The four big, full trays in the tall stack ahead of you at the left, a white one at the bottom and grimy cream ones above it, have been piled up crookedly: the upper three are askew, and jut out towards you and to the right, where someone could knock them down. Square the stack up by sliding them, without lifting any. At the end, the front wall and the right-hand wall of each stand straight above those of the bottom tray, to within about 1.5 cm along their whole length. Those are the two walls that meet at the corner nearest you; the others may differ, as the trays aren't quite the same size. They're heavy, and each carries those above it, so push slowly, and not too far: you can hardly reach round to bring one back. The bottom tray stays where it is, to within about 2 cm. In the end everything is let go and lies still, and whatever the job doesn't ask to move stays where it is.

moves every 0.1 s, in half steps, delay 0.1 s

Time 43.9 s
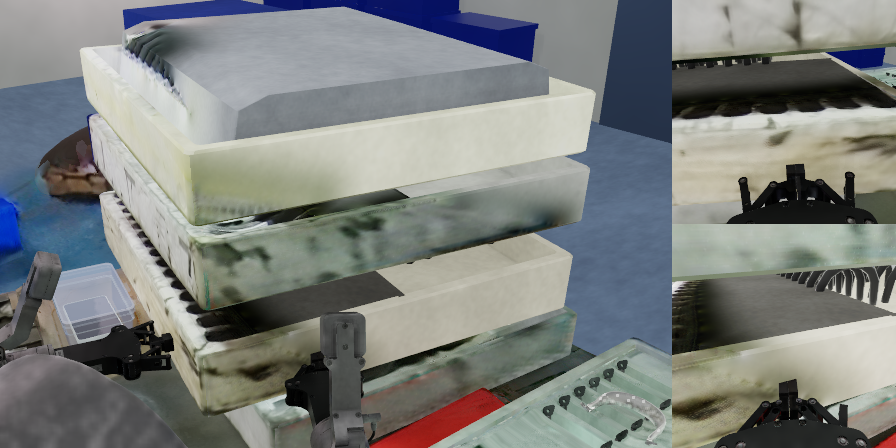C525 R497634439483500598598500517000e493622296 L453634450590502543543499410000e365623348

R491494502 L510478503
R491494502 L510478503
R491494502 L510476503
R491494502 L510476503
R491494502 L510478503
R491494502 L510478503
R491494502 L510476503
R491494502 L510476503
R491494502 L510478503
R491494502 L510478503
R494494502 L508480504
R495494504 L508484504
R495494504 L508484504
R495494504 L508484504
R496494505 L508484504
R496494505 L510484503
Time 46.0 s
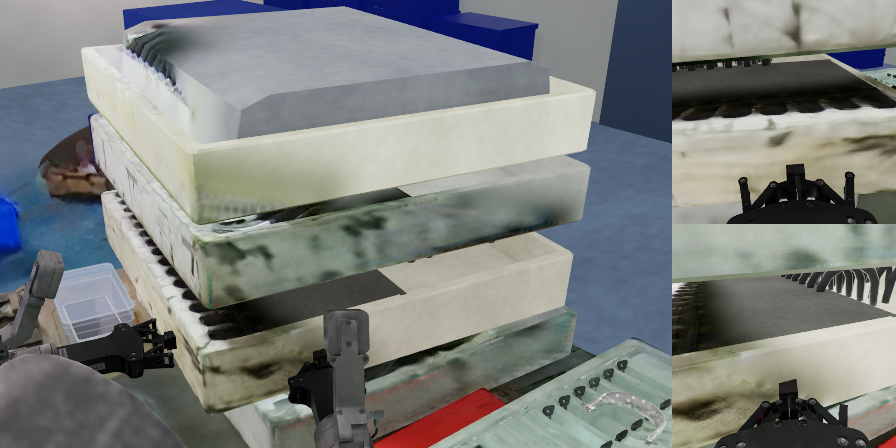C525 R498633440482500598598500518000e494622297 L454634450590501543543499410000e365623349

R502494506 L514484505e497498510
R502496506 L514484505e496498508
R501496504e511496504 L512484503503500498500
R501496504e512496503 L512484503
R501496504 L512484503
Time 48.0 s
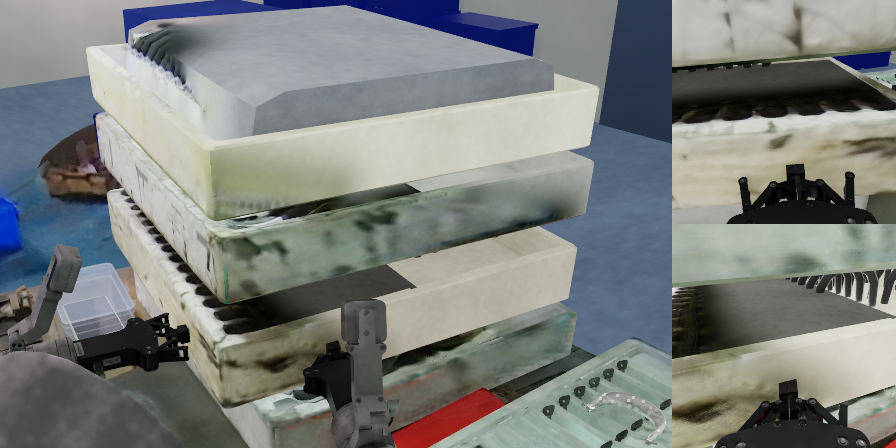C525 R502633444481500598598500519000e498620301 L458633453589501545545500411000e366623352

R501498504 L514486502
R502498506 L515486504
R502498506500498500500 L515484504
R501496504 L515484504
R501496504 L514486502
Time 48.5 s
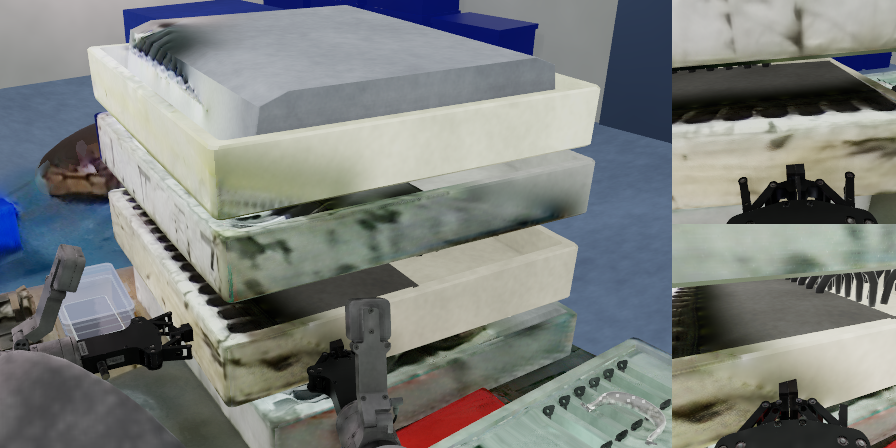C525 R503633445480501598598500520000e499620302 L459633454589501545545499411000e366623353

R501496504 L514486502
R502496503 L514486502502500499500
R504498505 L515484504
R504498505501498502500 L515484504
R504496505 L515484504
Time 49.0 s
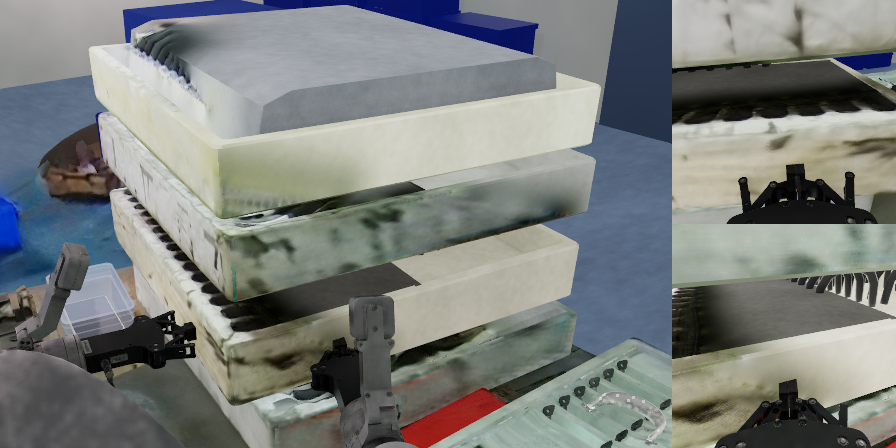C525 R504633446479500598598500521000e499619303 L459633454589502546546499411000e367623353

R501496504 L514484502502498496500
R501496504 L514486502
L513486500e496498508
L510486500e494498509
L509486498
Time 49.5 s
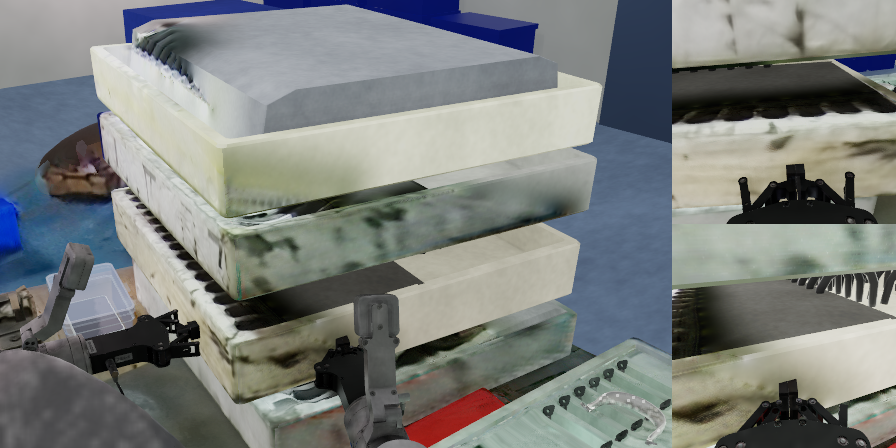C525 R505633446479500598598500521000e499619304 L460633455588501547547499412000e367623354

L509486498
L509486498
L509486498
L509486498
L509486498
L509486498
L509486498
L509486498
L509486498
L510486500
R500498503 L510486500
R502498503 L513486500
R504498505 L514486502
R504498505500498500500 L514486502
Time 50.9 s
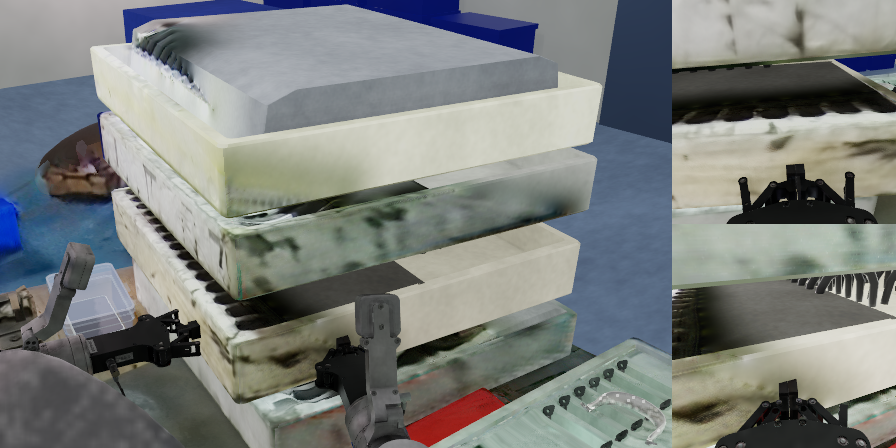C525 R505633446479500598598500521000e500619305 L460633455588501547547499412000e367623354

R500500500 L500500500500500500500
R500500500 L500500500
L502498503
hold
hold
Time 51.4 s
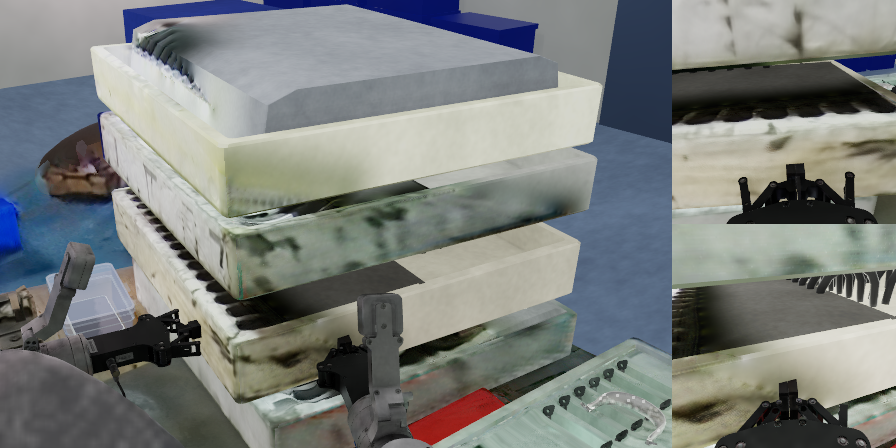C525 R505633447478500598598500522000e500619305 L461633455588501547547499412000e367623354

hold
R500502500 L502502499
R500506500 L502506499
R498506501 L502502499
R498504501 L503496500
R496502501 L503492500
R496502501 L504490502
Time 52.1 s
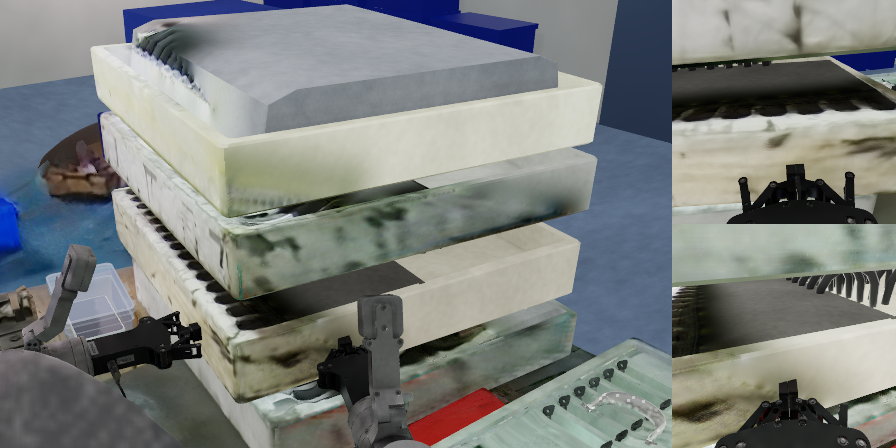C525 R505633447478500598598500522000e500619305 L461634455588501547547499412000e367623354

R496500501 L504488502
R496500501 L506486501
R497500502 L507486502
R497500502 L507486502
R497500502 L507486502
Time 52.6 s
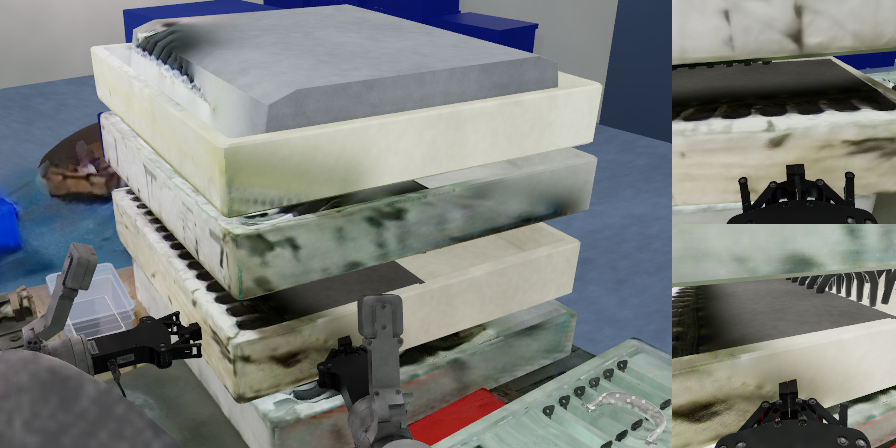C525 R505633447478500598598500522000e500619305 L461634455588502547547498412000e367623354

R498500504 L508486504
R499500506 L509486506
R499500506 L511486504
R501500504 L511486504
R501500504 L511486504
R501500504 L511486504
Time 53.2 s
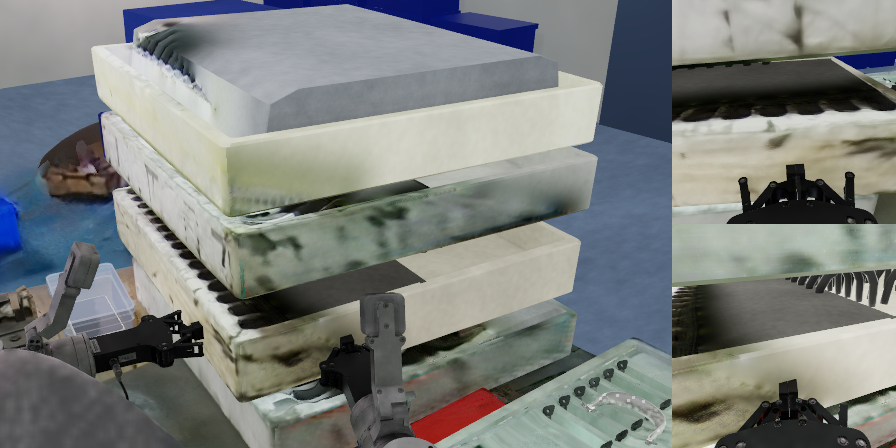C525 R506633448478500598598500522000e500618306 L461634455588502547547499412000e367623355

R501500504 L511486504
R501500504 L512486503
R501500504 L512486503
R501500504 L512486503
R501498504 L512486503
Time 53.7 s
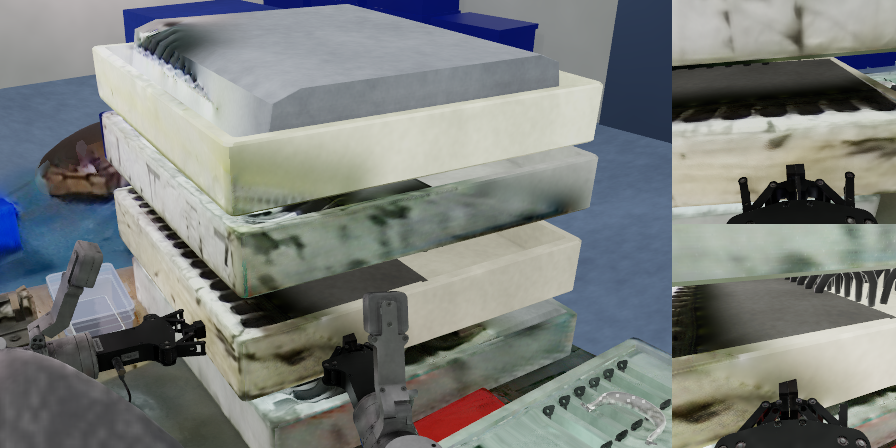C525 R507633448478500598598500522000e501618307 L462633456588502547547499412000e368623355

R501498504 L512486503
R501498504 L512486503503498498500
R501498504500498500500 L512486503
R501498504 L512486503e499498508
R502498503 L512486503e498498511
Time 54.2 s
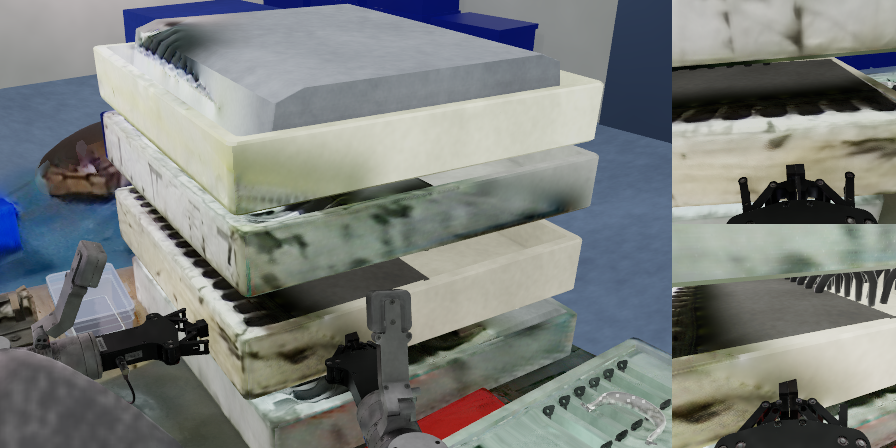C525 R508633449478500598598500522000e501617308 L463633457587502549549499413000e368623355

R502500503 L512486503
L512486503
R502498503 L512486503
R502498503 L512486503
R502498503 L512484503
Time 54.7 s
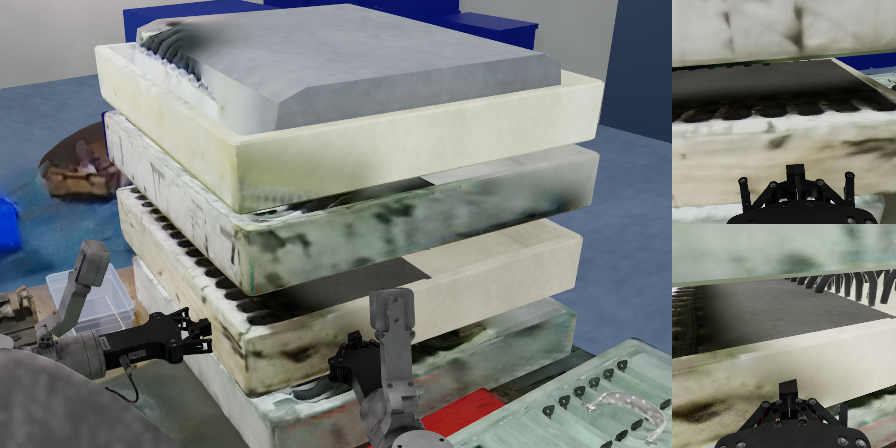C525 R508633450478501597597500522000e502617309 L464633457587502548548499412000e368623356

R502498503 L512484503
R504498505501498502500 L514484505
R504498505 L514484505
R504498505 L514484505
R502498503 L512484503
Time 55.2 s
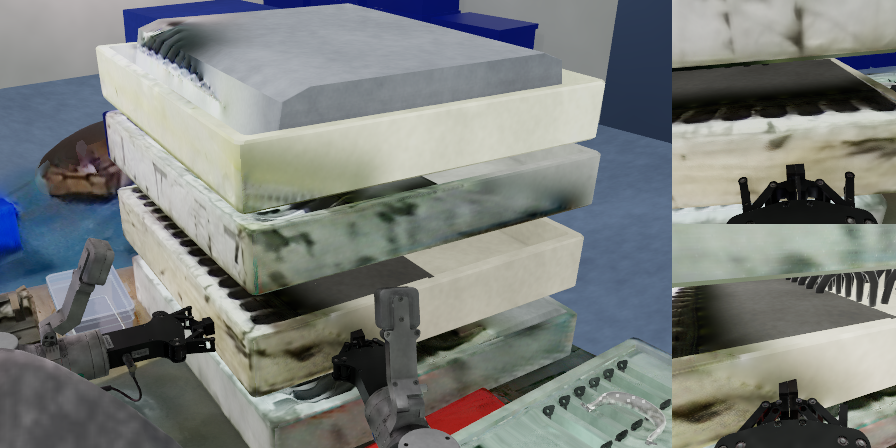C525 R509633450477500597597500523000e502616310 L465633458588502548548499412000e369623357

R502498503 L512484503500498497500
R502498503 L512484503
R500500500 L500500500500500500500
L500500500
L492500496
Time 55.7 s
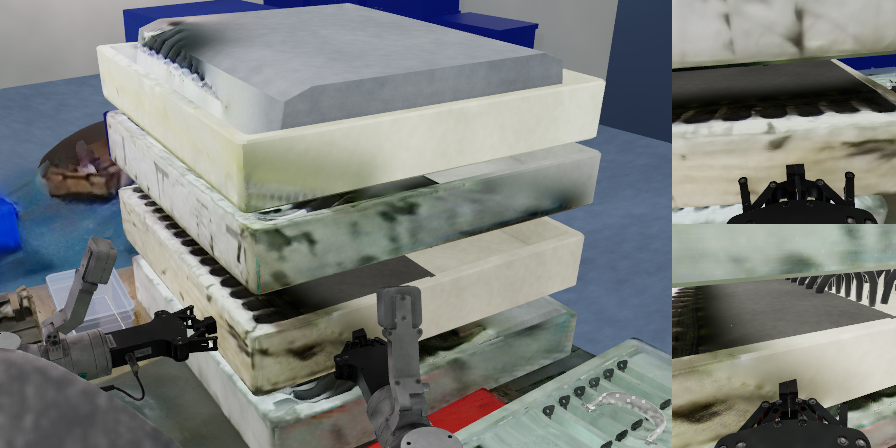C525 R510633451477500597597500523000e502616311 L465633458587502549549499413000e369623357

L492500496
L493500498
L496496501
L496498501
hold
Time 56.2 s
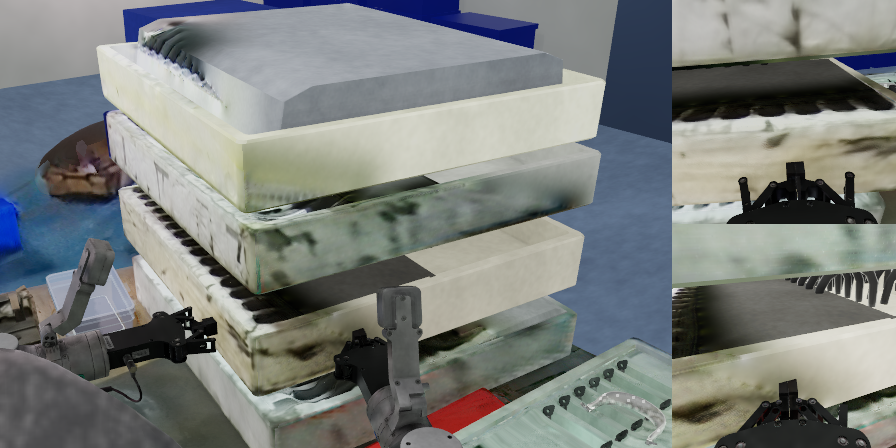C525 R510633451477500597597500523000e502616311 L464633457587503549549499413000e369623357

hold
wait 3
R500504500 L504502502
R501506502 L507504502
R500506503 L508502501
R498504501 L510496500
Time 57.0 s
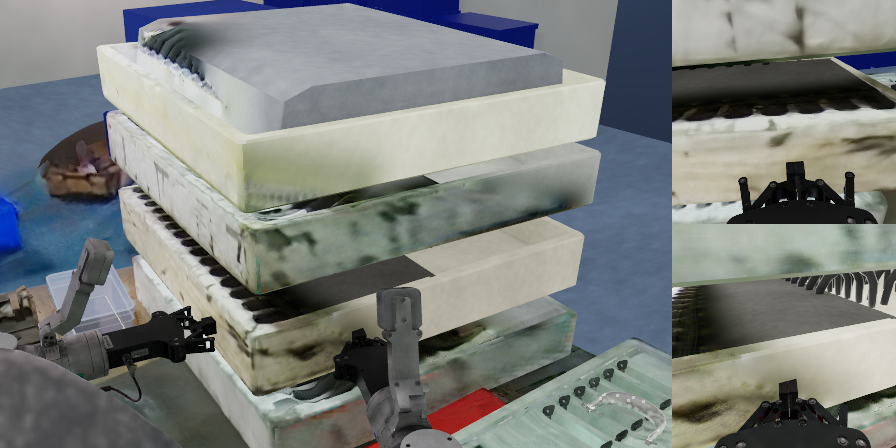C525 R510633451477499597597500523000e502616311 L465633458587502549549499413000e369623357

L508494501
R497502502 L507492500
R497500502 L507494500
R497500502 L507494500
R497500502 L507494500
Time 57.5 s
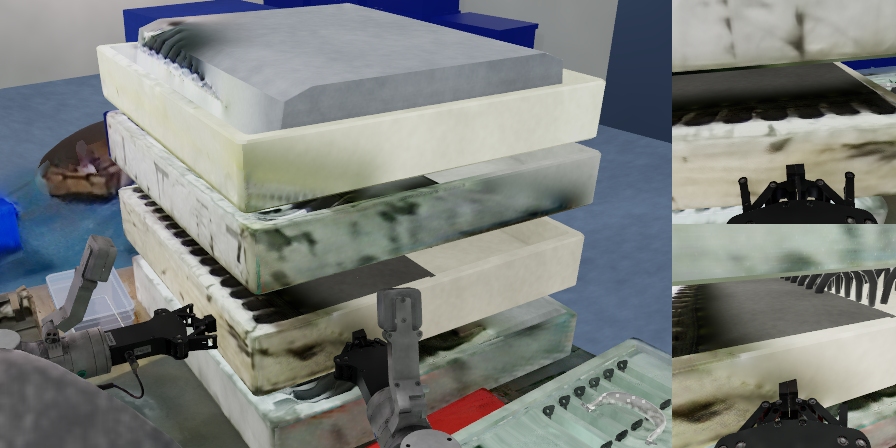C525 R510633451477499597597500523000e502616311 L465633458587503549549499413000e369623357

R498500504 L507494500
R498500504 L508494501
R501500504 L510494500
R501500504 L510494500
R501500504 L511494502
R502500506 L511494502
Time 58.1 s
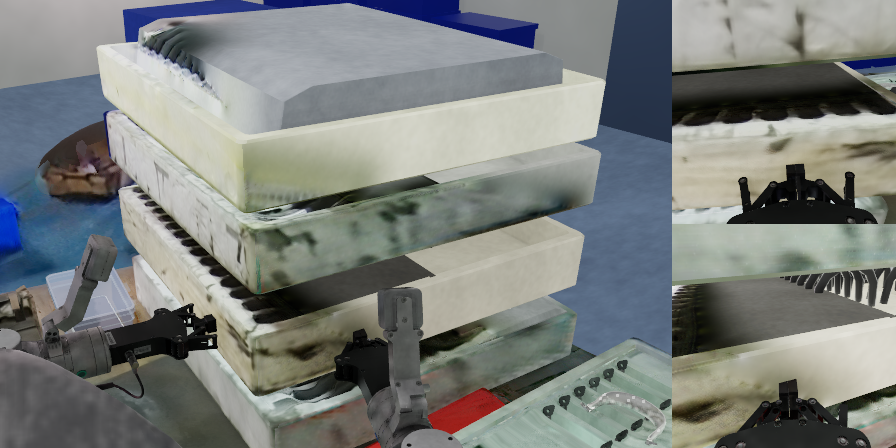C525 R510633451477500597597500523000e502616312 L465633458587503549549499413000e369623357

R502500506 L512494503
R501500504 L514494502
R501500504 L514494502
R501500504e511494504 L514494502
R501500504e512494503 L514494502
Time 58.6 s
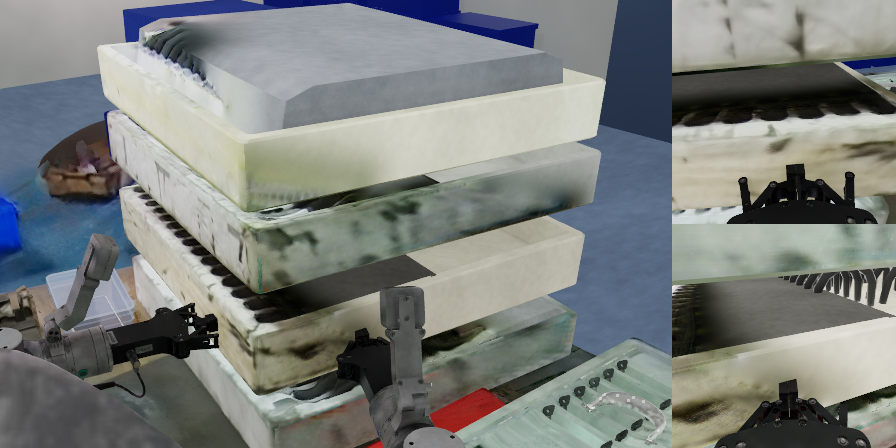C525 R511633452477499597597501523000e503615312 L466633459587503549549499413000e370623358

R501500504 L513494500
L514494502
R502500503 L516494501500498497500
L516494501
R501500502 L514494499e497498510
